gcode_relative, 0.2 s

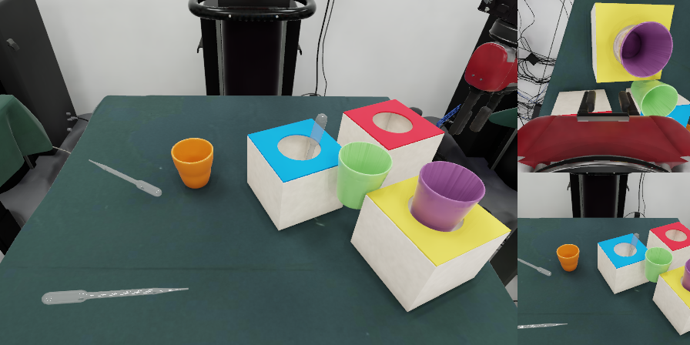R 696 271 209, 5 -14 -99, 38 -91 15, 30. Camera 1070 -35 458, -75 5 -66, 4 100 2

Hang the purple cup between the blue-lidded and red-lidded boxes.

G91 G1 X33.4 Y-2.1 Z-4.1 A-1.0 B-0.9 C-0.1 S27.9
